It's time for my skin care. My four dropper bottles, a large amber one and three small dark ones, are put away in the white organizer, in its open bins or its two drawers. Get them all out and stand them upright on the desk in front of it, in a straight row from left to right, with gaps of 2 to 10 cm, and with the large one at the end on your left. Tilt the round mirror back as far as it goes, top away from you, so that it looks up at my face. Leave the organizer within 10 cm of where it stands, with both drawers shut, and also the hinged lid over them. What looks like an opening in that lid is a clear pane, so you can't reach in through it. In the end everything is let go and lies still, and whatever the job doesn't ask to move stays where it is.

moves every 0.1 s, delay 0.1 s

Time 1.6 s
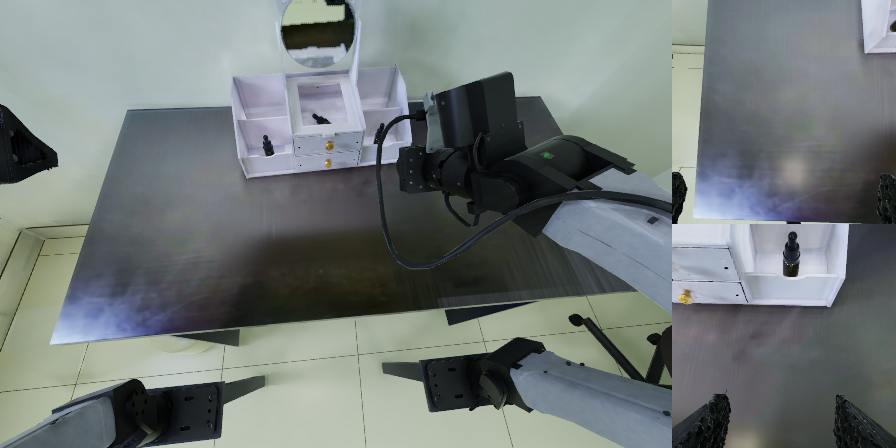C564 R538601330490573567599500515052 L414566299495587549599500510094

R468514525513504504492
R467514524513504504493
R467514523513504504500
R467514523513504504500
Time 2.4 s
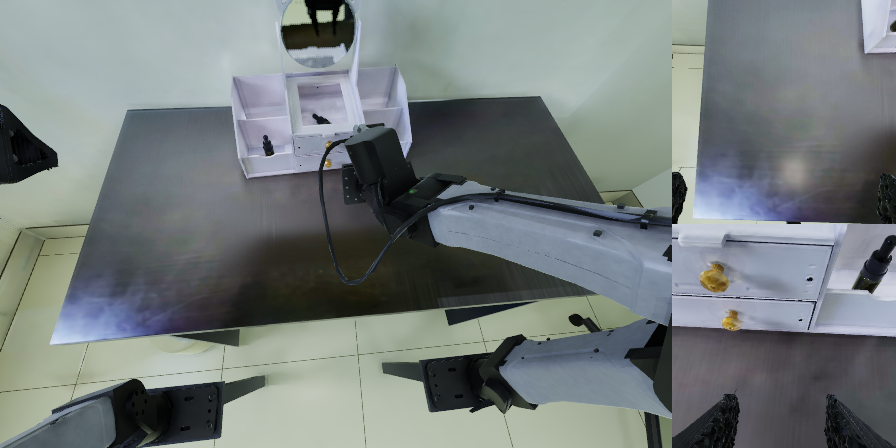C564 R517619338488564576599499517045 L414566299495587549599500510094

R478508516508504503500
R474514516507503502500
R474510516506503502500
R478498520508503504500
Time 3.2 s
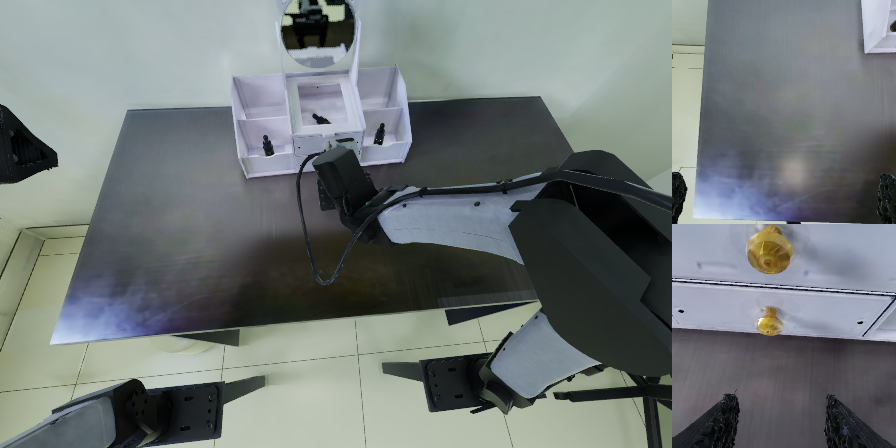C564 R507631343488562578598498517045 L414566299495587549599500510094

R491494516505503503500
R491494516505503503500
R491494517505503503500
R492494516505503503500
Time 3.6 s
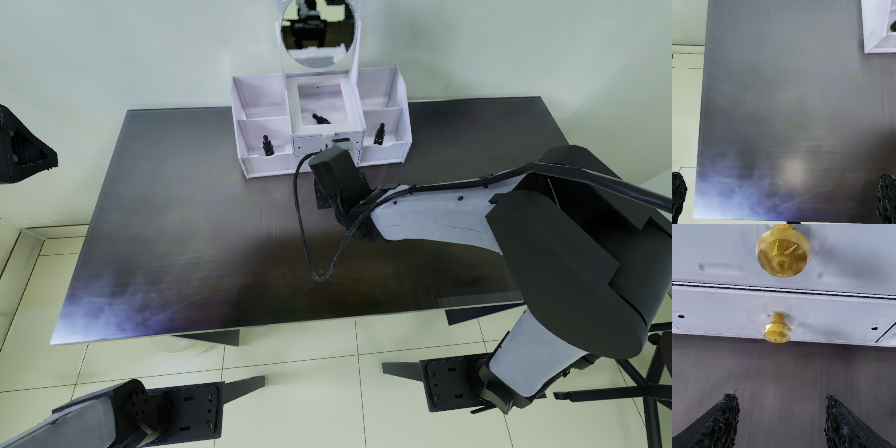C564 R505633345488562578598498517045 L414566299495587549599500510094

R494493514505503503500
R495491512505503503500
R495490511505503503500
R495490510505503503500
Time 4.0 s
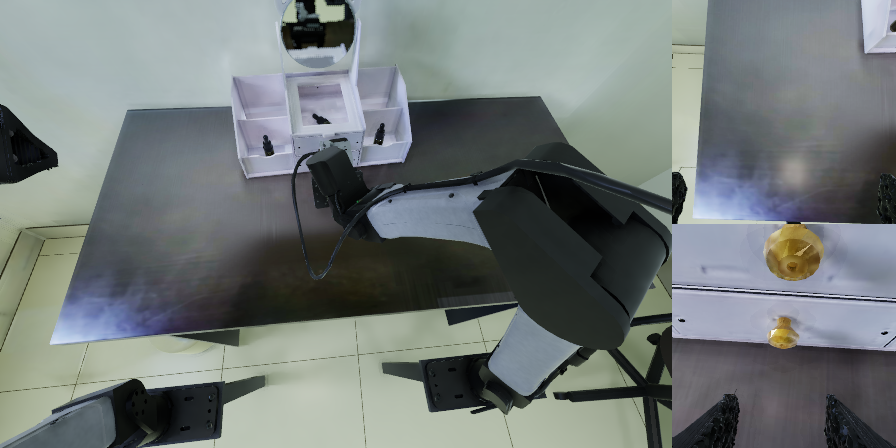C564 R504634346487561578598498517045 L414566299495587549599500510094

R496490510504503503500
R496491510504503502500
R496491510504503502500
R496491510504503502500
R497492510504503502500
R498492510504503502500
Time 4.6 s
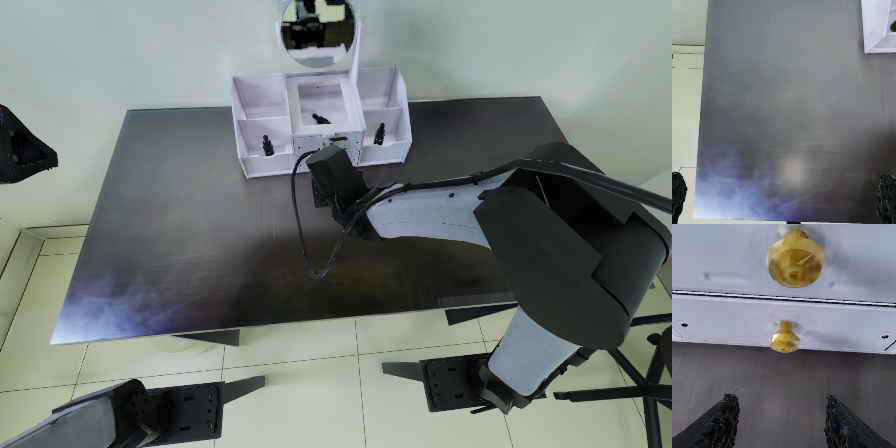C564 R504633346487561578598499517045 L414566299495587549599500510094

R498493508503503502500
R498494507503502502500
R498494506503502502500
R498494506503502502500
R498494506503502501500
R498494506503502501500
R498494506503502501500
R498495506503502502500
R498495506503502502500
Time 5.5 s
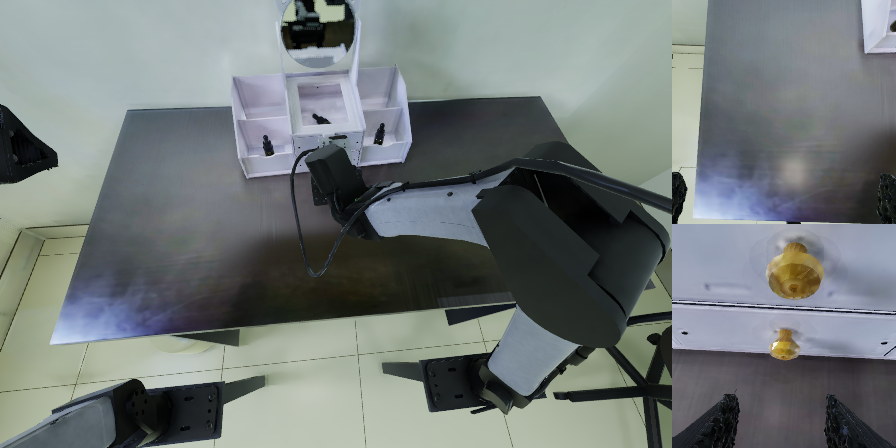C564 R504632347488560579599499516045 L414566299495587549599500510094

R498495505502502502500
R498495505
R499495505
R499497504
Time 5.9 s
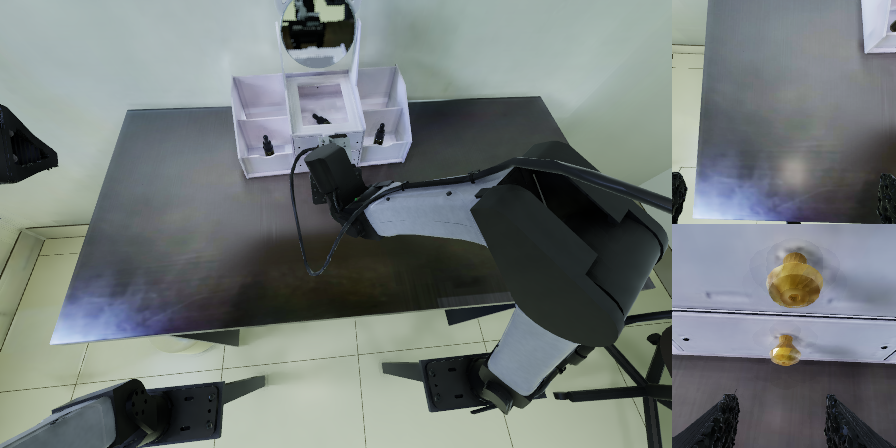C564 R504632348488559580599499516045 L414566299495587549599500510094

R500498503
R499498503
R498501508
R497503513
R496504516
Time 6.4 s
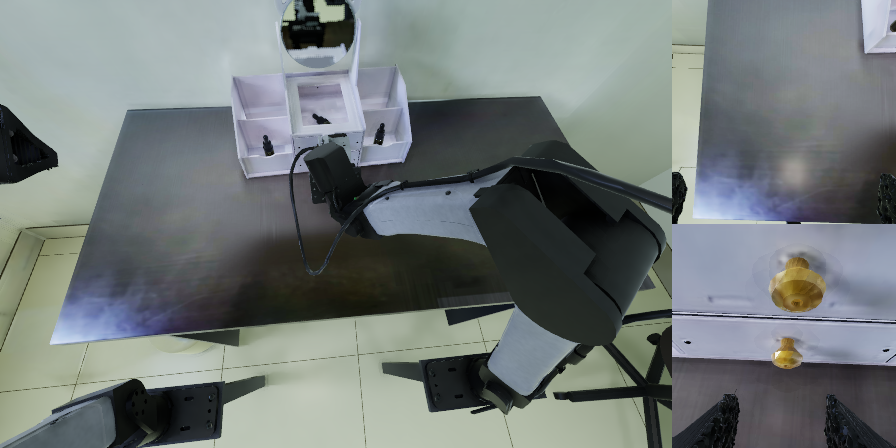C564 R503632348488559580599500516045 L414566299495587549599500510094

R497503515
R498501514
R498501513
R497501513
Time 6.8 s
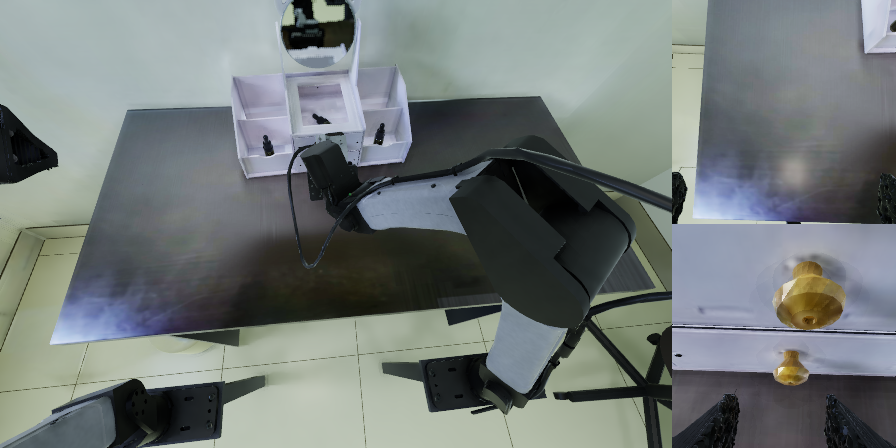C564 R502634351489559580599499515045 L414566299495587549599500510094

R498502513
R498502512
R498500509
R497498507
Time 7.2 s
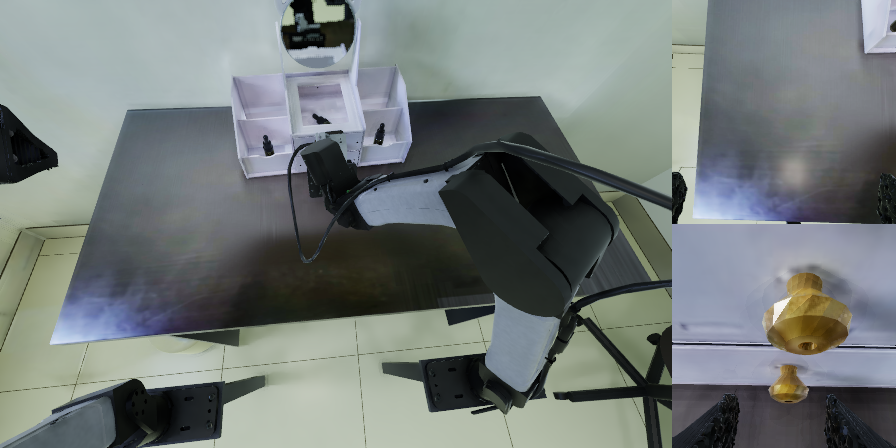C564 R502636354489559580599500513045 L414566299495587549599500510094

R496497505
R497497505
R497498504
R497498504
R497498504
R497499504
R497498504
R497498504
R497499504
R497499504
R497498504
R497499504
R497499504
R497499504
R497499504
R497499504
R498499504
R499498503
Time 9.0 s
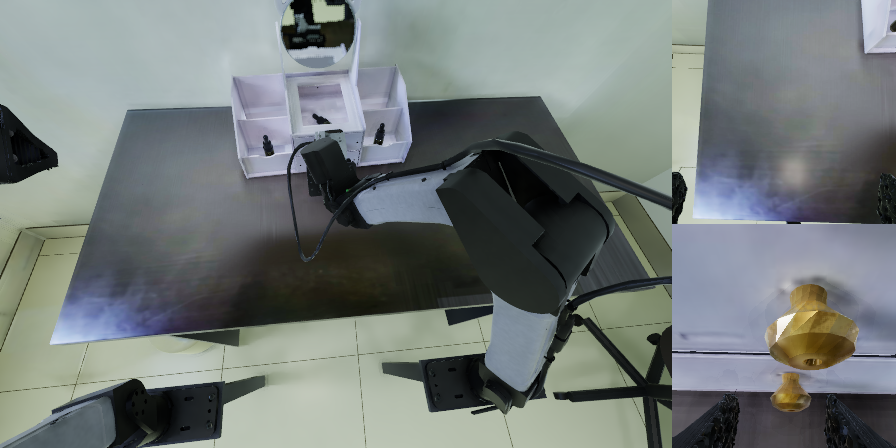C564 R502636355489558580599500514045 L414566299495587549599500510094

R499499501
hold
hold
R499499500500499500494
R499499500500499500494
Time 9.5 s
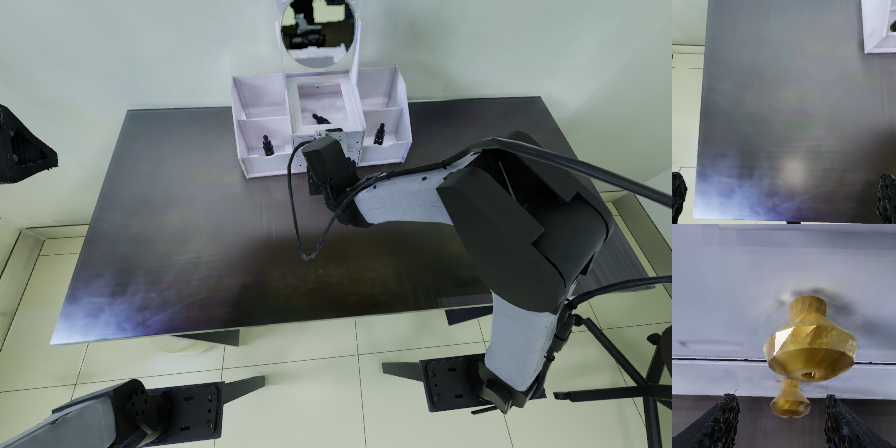C564 R502636355488558580599500514043 L414566299495587549599500510094

R499499500500499500488
R500499500500500500488
R500499500500500500488
R500499500500500500488
